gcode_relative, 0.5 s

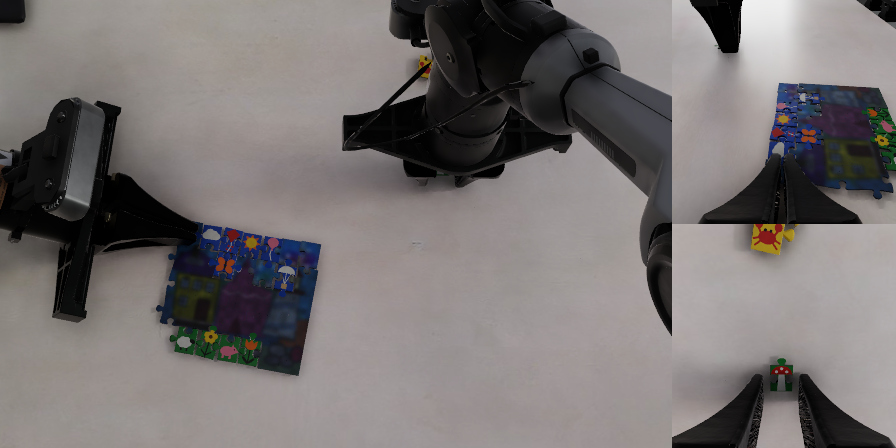R 333 -141 12, -1 0 -100, 0 -100 0, 22. L 278 62 11, -10 -89 -44, -99 10 2, 1. Camera 19 -10 831, 31 -6 -95, -1 -100 6

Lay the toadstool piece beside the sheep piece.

T1 G91 G1 X1.0 Y0.0 Z0.5 A0.0 B-0.3 C-0.3 S7.9
T2 G91 G1 X0.0 Y0.0 Z0.0 A0.0 B0.0 C0.0 S1.1
